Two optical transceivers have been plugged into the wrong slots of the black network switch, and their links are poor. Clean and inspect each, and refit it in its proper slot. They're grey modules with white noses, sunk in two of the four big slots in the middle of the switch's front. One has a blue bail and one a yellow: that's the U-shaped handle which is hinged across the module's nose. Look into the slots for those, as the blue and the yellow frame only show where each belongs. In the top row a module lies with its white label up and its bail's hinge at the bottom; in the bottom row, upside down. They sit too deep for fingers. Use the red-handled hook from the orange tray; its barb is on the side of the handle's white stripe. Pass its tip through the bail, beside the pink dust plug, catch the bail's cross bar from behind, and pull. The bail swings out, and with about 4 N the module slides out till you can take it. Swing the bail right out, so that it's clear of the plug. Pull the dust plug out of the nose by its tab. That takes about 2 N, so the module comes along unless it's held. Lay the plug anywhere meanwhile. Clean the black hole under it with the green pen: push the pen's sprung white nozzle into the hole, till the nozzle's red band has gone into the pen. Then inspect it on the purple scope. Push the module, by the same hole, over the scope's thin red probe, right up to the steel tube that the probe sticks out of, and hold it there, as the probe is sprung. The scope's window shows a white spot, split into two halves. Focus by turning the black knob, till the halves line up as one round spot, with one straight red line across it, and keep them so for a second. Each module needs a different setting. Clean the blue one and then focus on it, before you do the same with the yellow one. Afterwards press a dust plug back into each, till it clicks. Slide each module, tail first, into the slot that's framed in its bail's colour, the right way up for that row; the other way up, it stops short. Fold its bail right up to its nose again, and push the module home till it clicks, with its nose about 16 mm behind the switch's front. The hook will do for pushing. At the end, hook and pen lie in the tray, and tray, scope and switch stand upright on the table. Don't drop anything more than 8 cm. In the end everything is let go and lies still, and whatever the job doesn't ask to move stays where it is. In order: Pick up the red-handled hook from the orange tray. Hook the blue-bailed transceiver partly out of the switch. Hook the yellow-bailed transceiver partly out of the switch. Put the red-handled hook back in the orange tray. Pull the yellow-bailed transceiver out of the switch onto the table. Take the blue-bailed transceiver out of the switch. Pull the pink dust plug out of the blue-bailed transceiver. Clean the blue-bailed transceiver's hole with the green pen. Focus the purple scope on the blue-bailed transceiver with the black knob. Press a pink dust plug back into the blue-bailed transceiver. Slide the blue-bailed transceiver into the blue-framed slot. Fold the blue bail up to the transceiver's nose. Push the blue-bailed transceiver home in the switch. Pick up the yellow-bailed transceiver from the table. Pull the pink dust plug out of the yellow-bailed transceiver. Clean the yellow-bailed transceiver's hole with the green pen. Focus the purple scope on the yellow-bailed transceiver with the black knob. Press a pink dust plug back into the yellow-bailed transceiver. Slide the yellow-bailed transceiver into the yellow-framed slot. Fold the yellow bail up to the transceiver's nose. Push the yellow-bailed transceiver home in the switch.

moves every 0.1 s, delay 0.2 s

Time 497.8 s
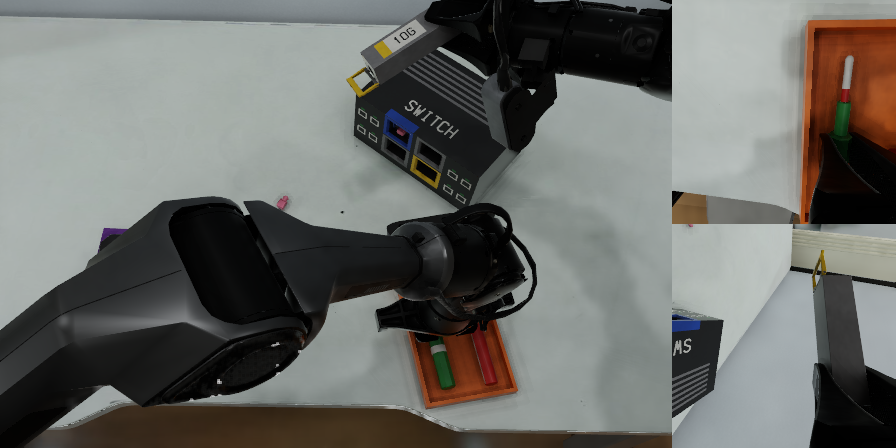C561 R528610364419531550465406502024 L533675309498600508598500519015

L499500501500500500486
L498487501
L496474501500501501490
L484468504503504503490
L472466507506508504490
L471475507506508505490
L467482506506510505490
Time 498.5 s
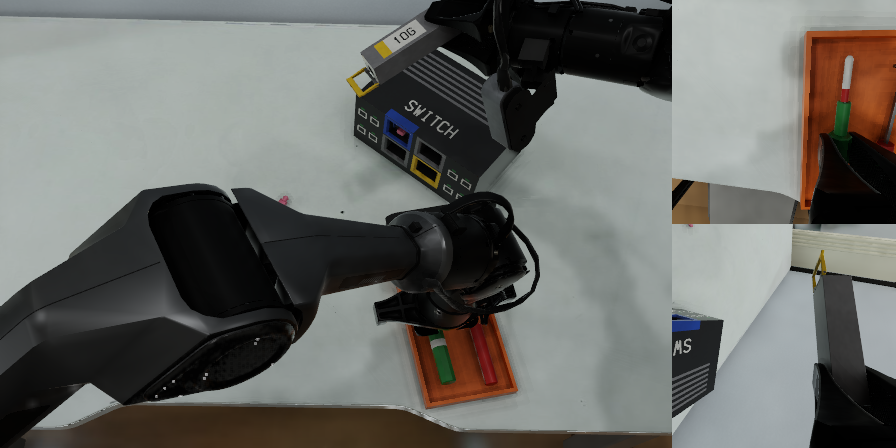C561 R528610364419531550465406502024 L530668309496599510599502517015

L464485505506512505490
L461486504506513506490
R495505493498498499490 L460486502506514506490
R490511485496496499490 L459485499505515505490
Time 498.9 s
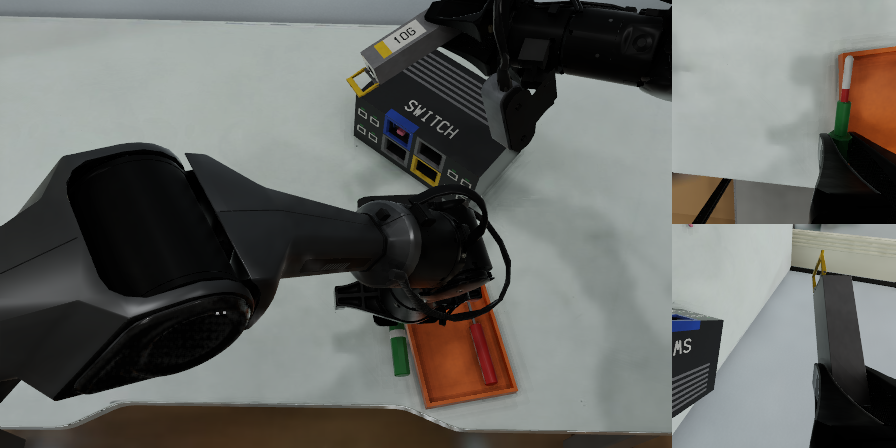C561 R528610364419531550465406502024 L518663310492598517600508505015

R487515479494495499490 L460485497504515504490
R484521471492493498490 L462485494503516504490
R481525463490491497490 L463484493503518504490
R483524464490491498490 L468485493502516504490
